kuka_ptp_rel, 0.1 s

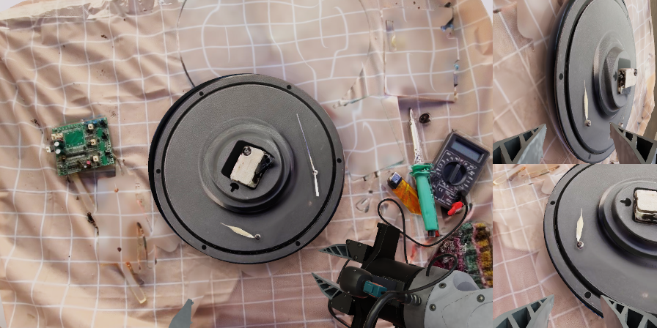R joints -82 -40 25 -89 16 9 18, 242 -98 147, 20 57 -80, 95 -31 1, 29. L joints 130 -84 -74 -72 -84 -3 -24, 171 81 109, 79 -27 -55, 52 -19 83, 42. Camera 302 -5 741, 13 1 -99, 0 -100 -1

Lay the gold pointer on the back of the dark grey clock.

R: PTP_REL {A1 -0.01, A2 -0.06, A3 0.00, A4 -0.04, A5 -0.01, A6 0.04, A7 -0.03}
R: GRIP(30.1)
L: GRIP(42.6)
